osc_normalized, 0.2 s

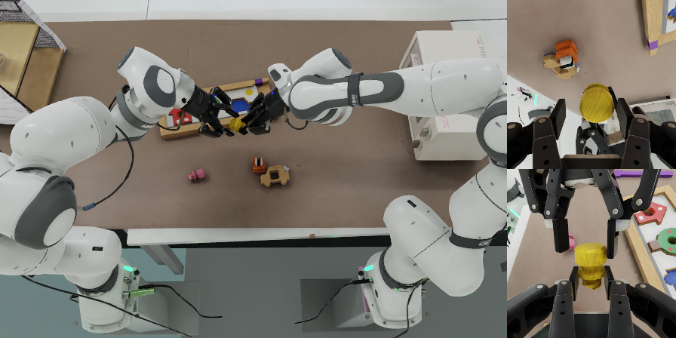R 374 9 149, -14 71 -69, 98 1 -19, 33. L 370 40 167, -11 -70 -71, 96 -25 10, 58. Camera -241 -13 1200, 42 0 -91, -1 -100 0

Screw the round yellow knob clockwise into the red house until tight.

[0.000, 0.000, 0.000, 0.000, 0.000, 0.000, 1.00, 0.001, -0.004, 0.001, 0.000, 0.000, 0.000, -0.31]
